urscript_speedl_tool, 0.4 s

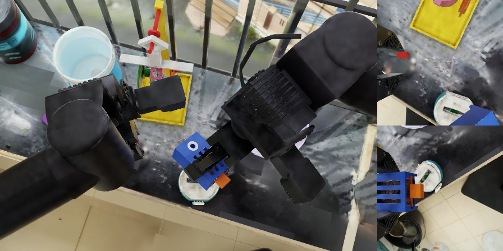R 25 732 152, -37 92 -10, -68 -35 -64, 56. L -108 819 210, 11 99 -1, 27 -4 -96, 35. Camera 891, 0 96 29, 100 0 0

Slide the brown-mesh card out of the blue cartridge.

speedl(in_tool([0.020, 0.011, -0.036, -0.43, -0.21, 0.57]), a=5) # right
rq_move(219) # right
speedl(in_tool([0.005, 0.076, -0.085, -0.31, 0.48, -0.38]), a=5) # left
rq_move(167) # left
